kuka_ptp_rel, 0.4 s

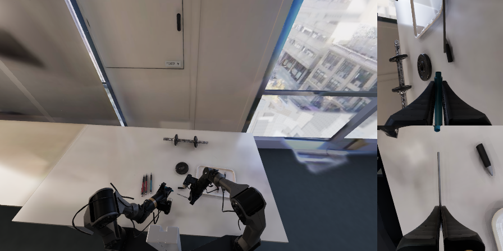R joints 33 102 -55 40 54 -62, 195 -45 68, -26 40 -88, 88 -29 -39, 2. L joints -59 94 -11 -25 -50 84, 229 84 72, 71 -45 -53, -52 18 -84, 9. Camera -100 -42 952, 71 4 -71, 6 -100 1

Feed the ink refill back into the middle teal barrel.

R: GRIP(0.0)
L: PTP_REL {A1 -1.73, A2 0.00, A3 -0.78, A4 -2.27, A5 0.54, A6 0.89}
L: GRIP(0.0)
